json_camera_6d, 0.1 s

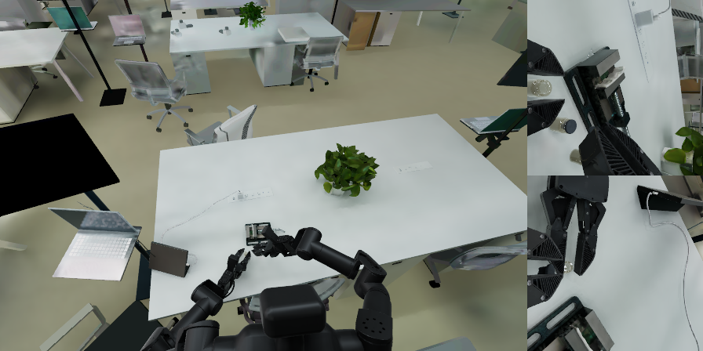R -41 381 1252, -69 30 65, 39 -60 70, 17. L -96 415 1306, 37 -37 85, 91 33 -25, 29. Camera 1301, 2 -65 -76
{"right": {"position": [-0.041, 0.381, 1.252], "rotation": [-0.601, -0.741, -0.299, 0.395, -0.601, 0.695], "gripper": 0.017}, "left": {"position": [-0.096, 0.415, 1.306], "rotation": [0.188, -0.870, -0.456, 0.912, 0.327, -0.249], "gripper": 0.029}}

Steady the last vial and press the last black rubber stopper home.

{"right": {"position": [-0.045, 0.375, 1.248], "rotation": [-0.574, -0.719, -0.392, 0.313, -0.635, 0.706], "gripper": 0.000}, "left": {"position": [-0.098, 0.431, 1.315], "rotation": [0.127, -0.813, -0.569, 0.912, 0.321, -0.256], "gripper": 0.030}}
